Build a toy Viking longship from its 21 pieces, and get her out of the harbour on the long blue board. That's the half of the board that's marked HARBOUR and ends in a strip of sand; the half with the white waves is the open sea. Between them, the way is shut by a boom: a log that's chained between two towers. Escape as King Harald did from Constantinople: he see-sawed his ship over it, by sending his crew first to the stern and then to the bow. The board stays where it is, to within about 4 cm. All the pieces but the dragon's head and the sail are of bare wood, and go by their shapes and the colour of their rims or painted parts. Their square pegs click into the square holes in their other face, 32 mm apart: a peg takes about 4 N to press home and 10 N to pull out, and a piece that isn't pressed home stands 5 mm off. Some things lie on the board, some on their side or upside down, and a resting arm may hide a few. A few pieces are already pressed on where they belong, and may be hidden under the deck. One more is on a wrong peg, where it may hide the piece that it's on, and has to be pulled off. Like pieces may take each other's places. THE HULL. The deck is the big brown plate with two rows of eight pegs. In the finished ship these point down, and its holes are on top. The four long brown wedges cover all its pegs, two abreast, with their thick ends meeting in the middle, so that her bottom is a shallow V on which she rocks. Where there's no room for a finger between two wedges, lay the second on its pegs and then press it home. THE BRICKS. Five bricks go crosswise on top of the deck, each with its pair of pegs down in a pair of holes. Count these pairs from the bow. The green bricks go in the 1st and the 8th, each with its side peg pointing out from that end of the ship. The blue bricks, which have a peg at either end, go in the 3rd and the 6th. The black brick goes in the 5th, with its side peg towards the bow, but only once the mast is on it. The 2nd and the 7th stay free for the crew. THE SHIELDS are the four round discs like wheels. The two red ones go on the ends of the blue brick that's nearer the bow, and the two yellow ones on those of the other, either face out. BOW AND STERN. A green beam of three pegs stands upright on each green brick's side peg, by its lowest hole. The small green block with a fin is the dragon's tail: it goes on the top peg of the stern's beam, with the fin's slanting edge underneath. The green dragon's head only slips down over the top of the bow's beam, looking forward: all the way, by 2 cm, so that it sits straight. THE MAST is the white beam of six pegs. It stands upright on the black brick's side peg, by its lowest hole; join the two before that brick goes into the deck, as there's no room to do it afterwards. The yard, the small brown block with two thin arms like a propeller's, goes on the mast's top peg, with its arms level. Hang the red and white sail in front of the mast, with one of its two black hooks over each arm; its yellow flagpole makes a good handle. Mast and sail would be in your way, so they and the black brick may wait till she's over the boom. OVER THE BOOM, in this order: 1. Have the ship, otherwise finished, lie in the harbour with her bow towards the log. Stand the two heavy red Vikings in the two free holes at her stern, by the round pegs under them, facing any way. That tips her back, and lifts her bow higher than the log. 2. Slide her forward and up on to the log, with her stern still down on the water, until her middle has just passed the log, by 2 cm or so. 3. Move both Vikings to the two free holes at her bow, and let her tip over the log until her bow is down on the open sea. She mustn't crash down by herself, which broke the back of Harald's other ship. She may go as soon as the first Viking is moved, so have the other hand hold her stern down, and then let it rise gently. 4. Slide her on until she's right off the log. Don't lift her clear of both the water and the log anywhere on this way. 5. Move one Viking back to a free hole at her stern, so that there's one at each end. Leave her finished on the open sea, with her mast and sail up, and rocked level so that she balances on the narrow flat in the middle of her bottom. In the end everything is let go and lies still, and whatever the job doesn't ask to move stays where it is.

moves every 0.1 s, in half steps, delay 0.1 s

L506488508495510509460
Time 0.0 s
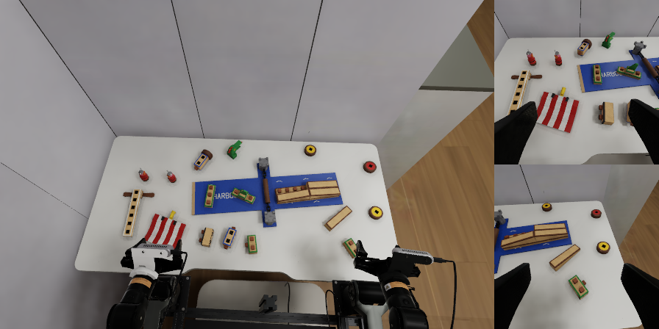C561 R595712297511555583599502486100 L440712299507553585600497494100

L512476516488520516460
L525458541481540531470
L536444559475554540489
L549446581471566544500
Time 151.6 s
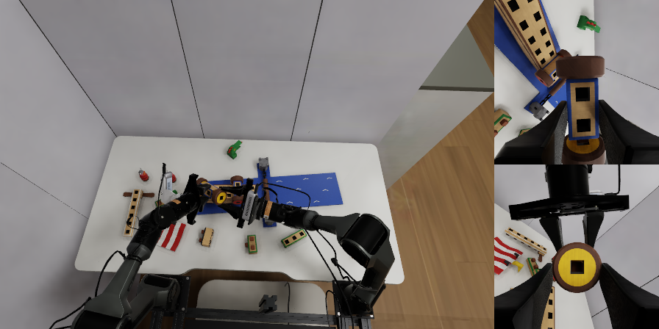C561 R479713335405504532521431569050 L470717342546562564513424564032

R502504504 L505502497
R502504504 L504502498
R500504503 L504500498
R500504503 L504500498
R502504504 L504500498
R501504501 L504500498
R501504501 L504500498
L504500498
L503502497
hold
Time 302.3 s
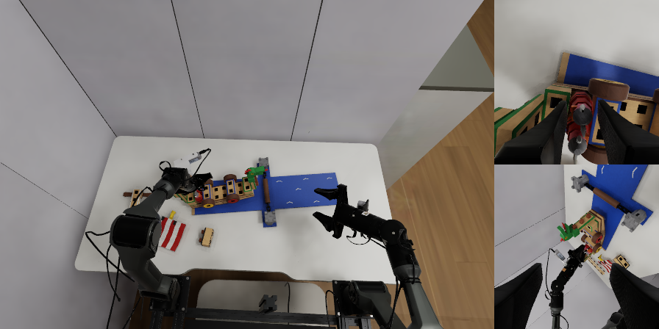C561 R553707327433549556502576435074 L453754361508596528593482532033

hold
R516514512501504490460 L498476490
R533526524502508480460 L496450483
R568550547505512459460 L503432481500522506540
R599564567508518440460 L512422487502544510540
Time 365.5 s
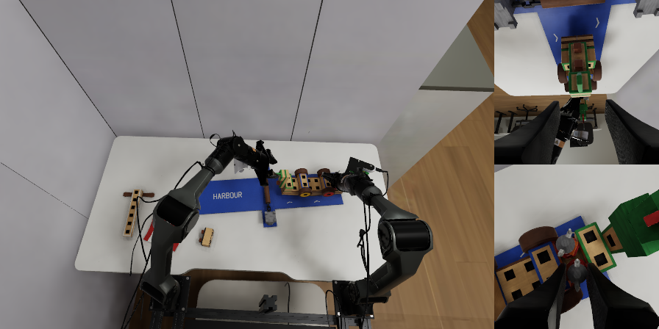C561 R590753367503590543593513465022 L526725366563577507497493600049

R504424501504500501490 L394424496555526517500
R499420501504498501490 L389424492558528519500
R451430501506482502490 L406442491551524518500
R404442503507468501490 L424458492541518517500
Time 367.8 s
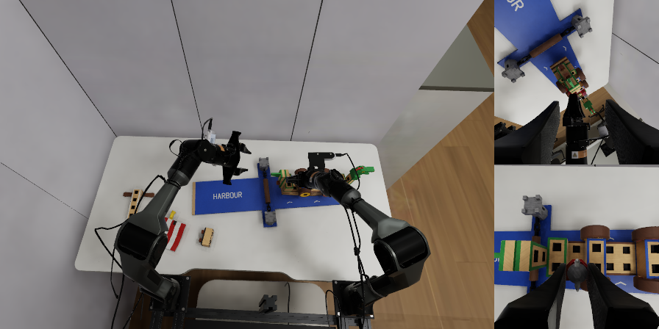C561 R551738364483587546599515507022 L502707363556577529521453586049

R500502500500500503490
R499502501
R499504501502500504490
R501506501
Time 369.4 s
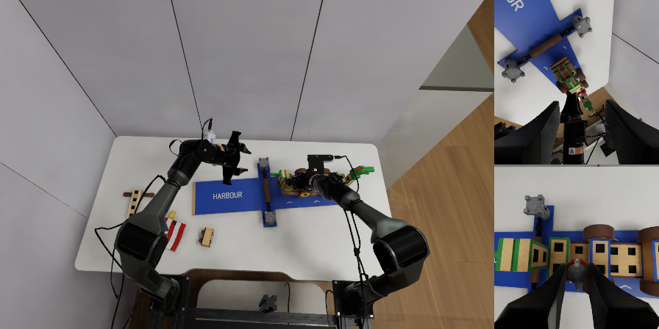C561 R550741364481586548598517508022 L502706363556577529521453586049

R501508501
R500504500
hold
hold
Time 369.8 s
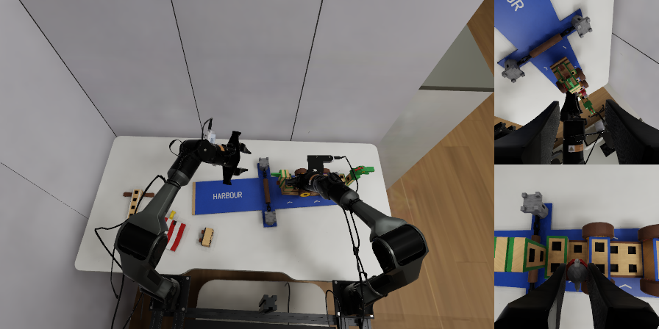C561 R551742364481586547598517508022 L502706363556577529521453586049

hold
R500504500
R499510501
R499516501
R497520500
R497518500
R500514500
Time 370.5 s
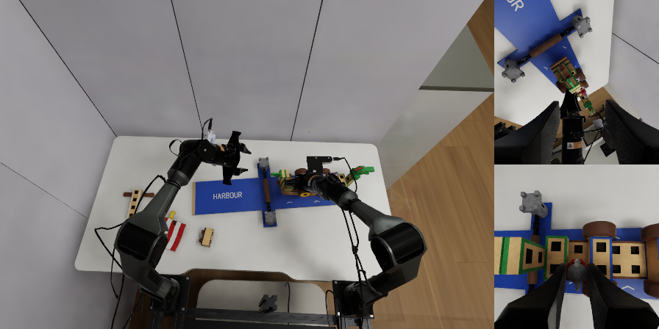C561 R550744364481586547598518507022 L502706363556577529521453586049

R500512500
R500510500
R500510500
R499510499
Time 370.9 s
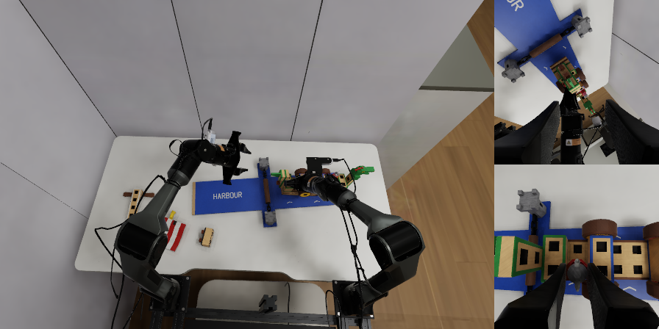C561 R550746364481586547598518507022 L502706363556577529521453586049

R500514497
R500520494498500496490
R497512497
R497502500501498499490
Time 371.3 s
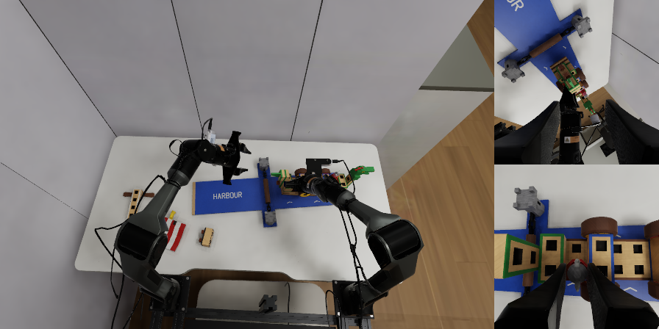C561 R550748364482586547598518506022 L502706363556577529521453586049

hold
hold
hold
hold
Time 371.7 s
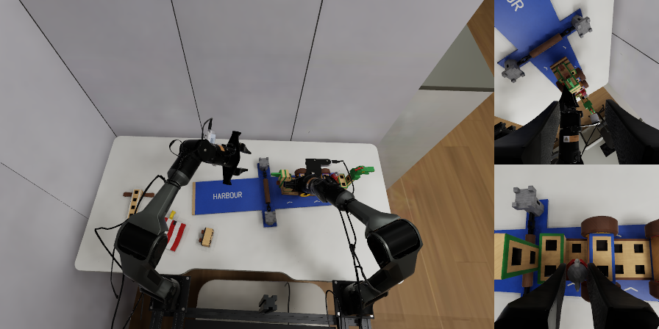C561 R550748364482586547598517506022 L502706363556577529521453586049

R496502499501498496490
R493506499500500494490
R487510499499502489490
R483512498501502484490
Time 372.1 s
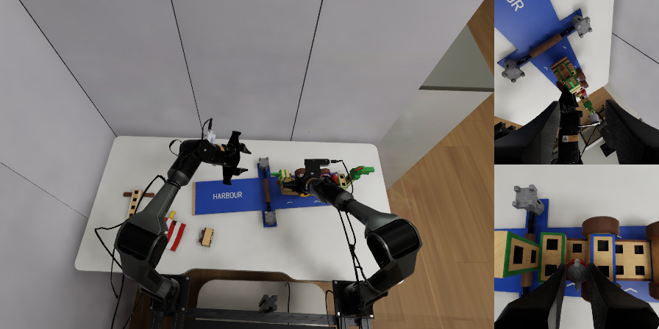C561 R550749364483586548599515507022 L502706363556577529521453586049

R483512498499502483490
R486512498499502483490
R490510499499502486490
R492508500501502487490
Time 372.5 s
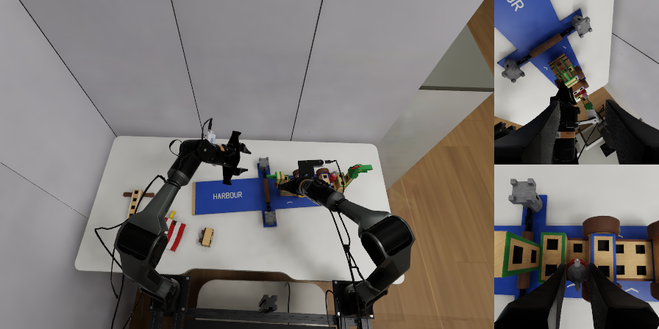C561 R547750364490587548599507508022 L502706363556577529521453586049

R494504500501502490490
R497502500500502494490
R500500500500502497514
R501498501500502497513
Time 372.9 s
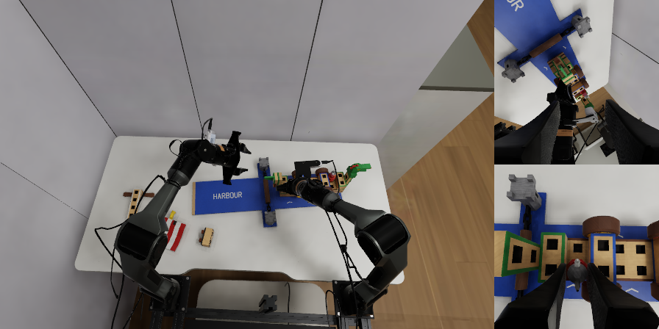C561 R546751364493587549600504508023 L502706363556577529521453586049

R501498501500502497508
hold
hold
R504504498
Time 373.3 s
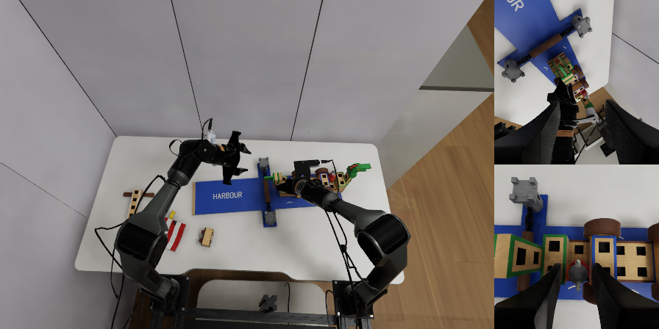C561 R546751364493587549600504508033 L502706363556577529521453586049

R504484487 L496512496505512507539
R504464477 L491522489511522515539
R504448469 L483542477520542529524
R505438464 L475560467528556538505
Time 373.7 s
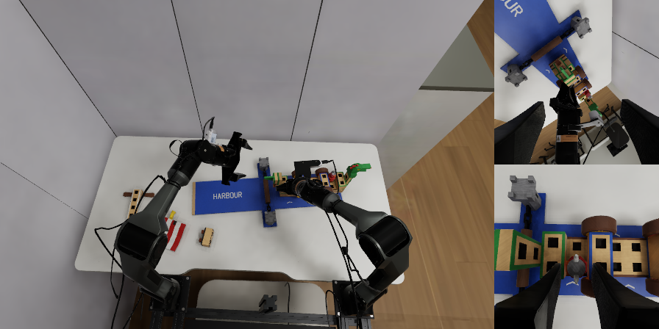C561 R546748362495587549600502507033 L501708363555579528529450582084

R503458473 L474566460532568542500
R502480483 L473568458532574542500
R502494491 L473564458531578541500
R500496494 L472562456531578541500
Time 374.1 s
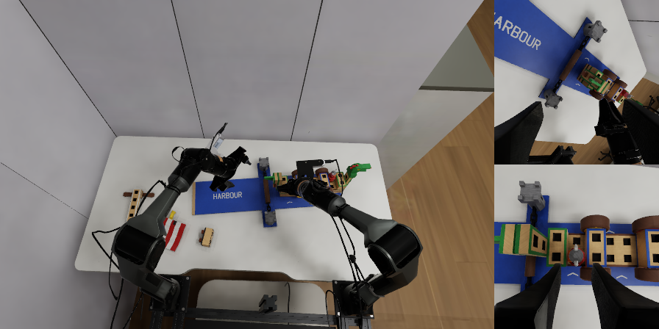C561 R547742359495587549600502507033 L496718356546586523566450556086

R500496494 L472562453529580539500
R501498496 L470560452528582538500
L469558454523584537500
R503502497 L467556452522584536500
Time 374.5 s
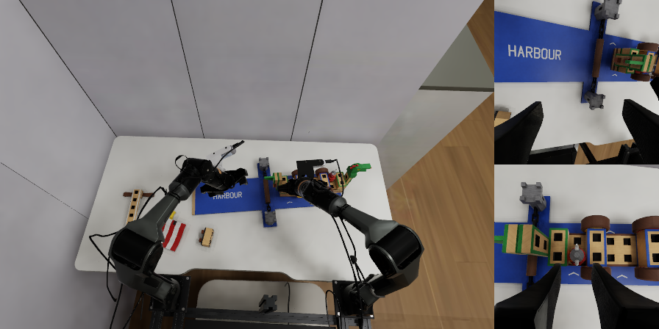C561 R546741359494587549600502507033 L490728348536592517591461513086

R503502497 L466554451520586534500
R501504499 L465554450519586533500
L465552450517588532500
L463552448513588530500
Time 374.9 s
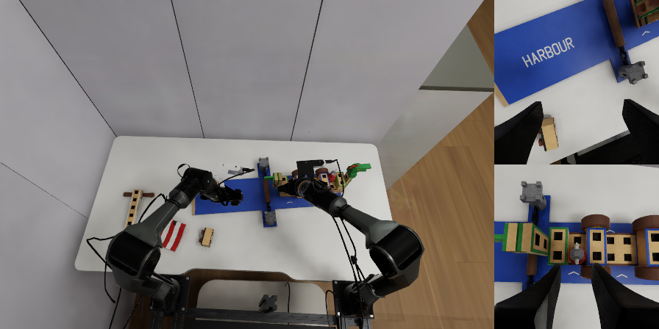C561 R546741359494587549600502507033 L484737340526596512591480464086

L463548448512588529500
L462548447510590528500
L460546448507590525500
L459544447504590525500
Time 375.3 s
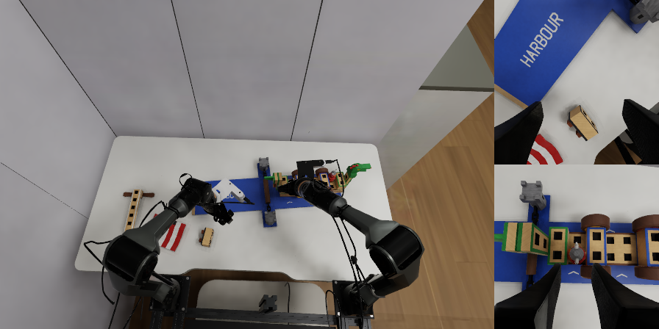C561 R546741359494587549600502507033 L476745332516598508565495424086

L459542447503590524500
L457540446501592523500
L457540446500590521500
L459540447498588520500
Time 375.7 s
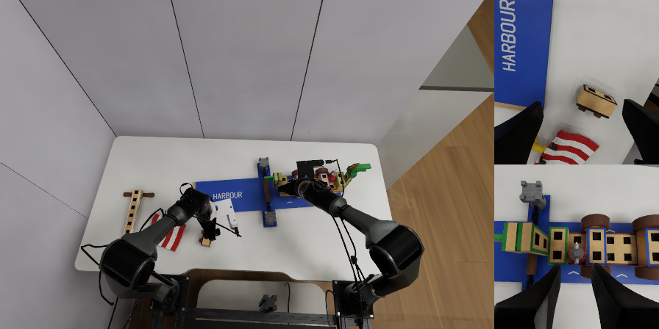C561 R546741359494587549600502507033 L469751323507600504520502402086

L468548458497570516500
L474556469495552512500
L486542482496528507500
L492526488496514504500
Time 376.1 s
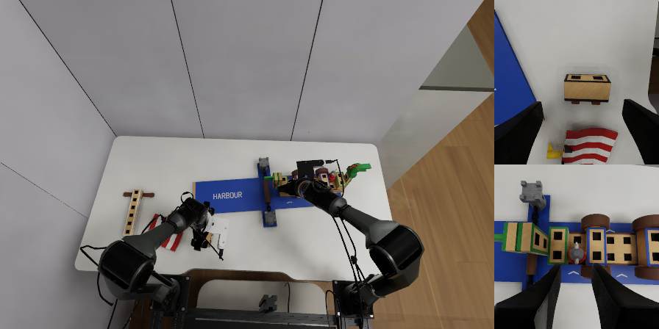C561 R546741359494587549600502507033 L463757318501600502483502402086

L498514490497506503500
L498512490
L497510489
L497510489495502503500
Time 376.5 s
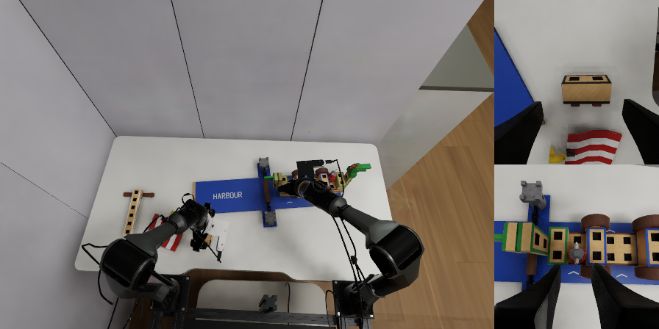C561 R546741359494587549600502507033 L463759318500600503480503402086

L498508490
L498506493
L498502496
hold
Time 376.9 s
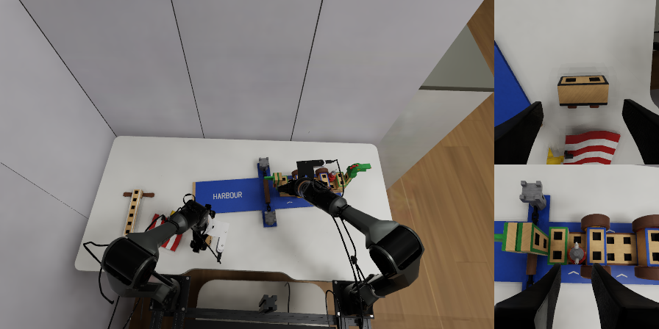C561 R546741359494587549600502507033 L463760317499600501479501402086

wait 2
L500518500
L501536499
L503548500
L504550504
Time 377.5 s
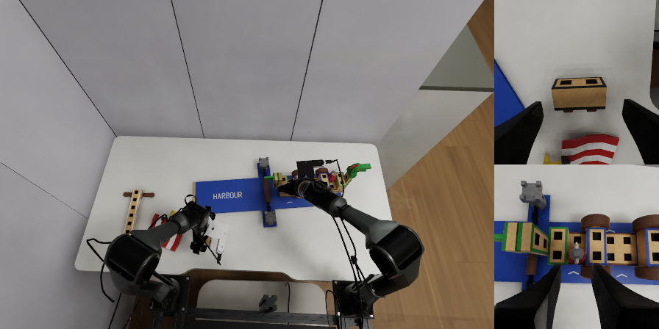C561 R546741359494587549600502507033 L463764316499600499478499402086

L503548505
L502546504
L502530504
L502514504
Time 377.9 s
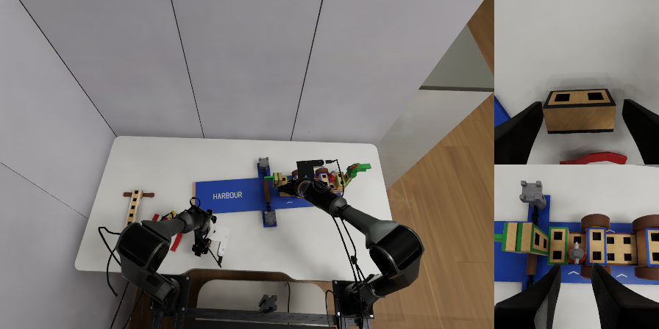C561 R546741359494587549600502507033 L463772316499600500478499403086

L502502504501498499463
L500500500500498500463
L500500500500498500477
L499500501500498500488
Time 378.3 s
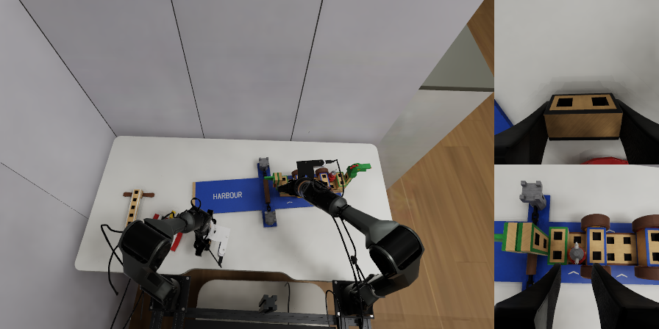C561 R546741359494587549600502507033 L463773316499600501478500403063

L500500500500498500488
L500500500500498500488
L499474501
L500446500
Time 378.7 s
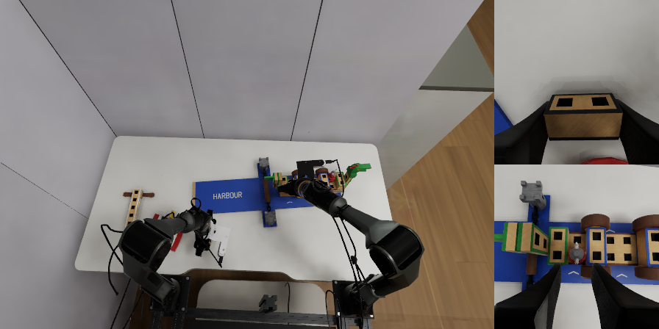C561 R546741359494587549600502507033 L463772316499600500478500402063

L476430521500480500490
L454426545501458499490
L423446563503434497490
L403466569503422497490
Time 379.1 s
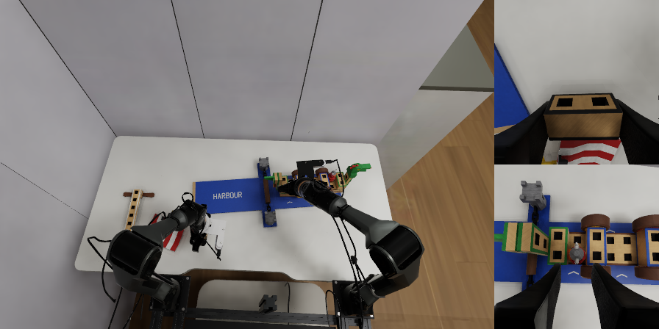C561 R546741359494587549600502507033 L458764320499600500492500400063

L387478563503416497490
L380482557503414497490
L372486541503412497490
L366488530503412497490
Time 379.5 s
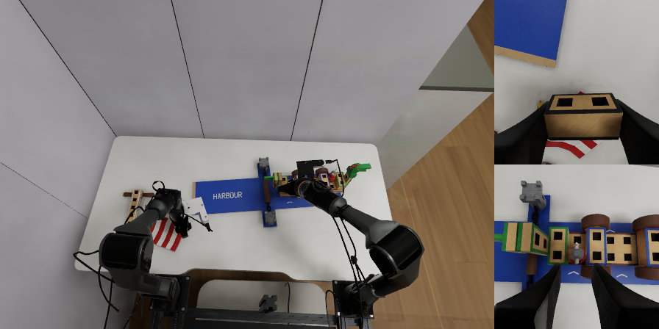C561 R546741359494587549600502507033 L440761329500600501539501408063

L361488515503412497490
L357488504503412497490
L355488489503412497490
L353490476503412497490
